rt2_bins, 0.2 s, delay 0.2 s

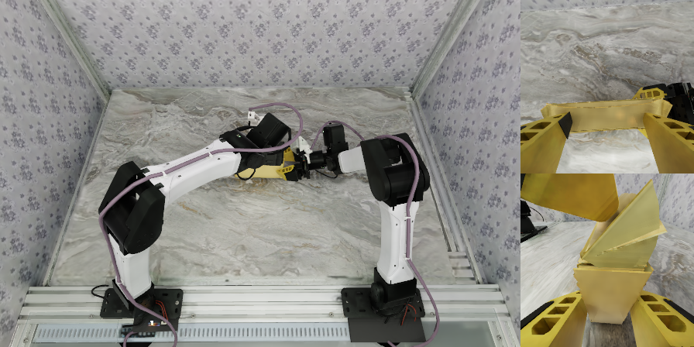R 389 -58 48, 0 97 -23, 100 -1 -2, 43. L 389 6 131, 63 -5 -77, -8 -100 -1, 83. Camera -112 -3 855, 50 1 -86, 0 -100 -1

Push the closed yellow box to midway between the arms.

0 128 128 128 128 128 128 144 128 128 128 128 128 128 26
